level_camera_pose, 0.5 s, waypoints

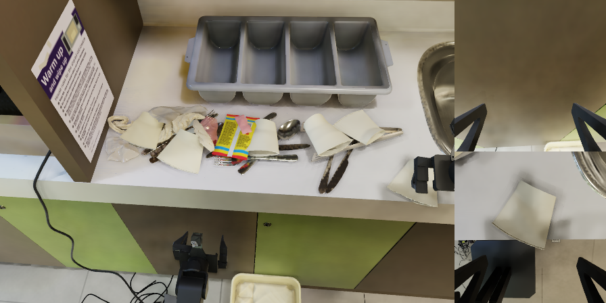R 399 666 363, 3 96 29, 99 0 -11, 99. L -106 1008 393, 12 37 92, 99 0 -13, 99. Camera 1650, -3 83 56, 100 4 0
R600667341503596529599500489099 L474752348512537592599500487099

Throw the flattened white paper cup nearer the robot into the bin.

R605665357512597522585501448099 L474751348
